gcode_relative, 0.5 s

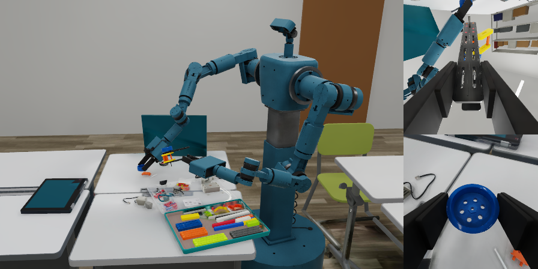R 718 -81 93, 75 12 -65, 12 -99 -3, 48. L 573 167 213, 52 -86 6, 85 52 13, 24. Camera 1036 1614 876, -32 -88 -34, -94 34 0

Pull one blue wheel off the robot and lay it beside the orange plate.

T1 G91 G1 X13.5 Y-24.2 Z-47.4 A-1.9 B-1.6 C1.3 S5.6
T2 G91 G1 X0.0 Y0.0 Z0.0 A0.0 B0.0 C0.0 S0.0
